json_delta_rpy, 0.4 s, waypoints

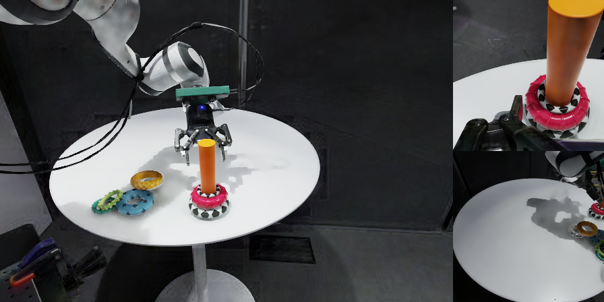R 567 -13 110, -44 -68 -59, -83 56 -3, 88. Camera 179 -485 480, 61 63 -48, 72 -70 0

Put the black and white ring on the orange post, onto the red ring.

{"arm": {"position": {"x": 6.2, "y": 10.5, "z": 8.5}, "rotation": {"roll": 0.4, "pitch": 2.3, "yaw": -0.2}}}
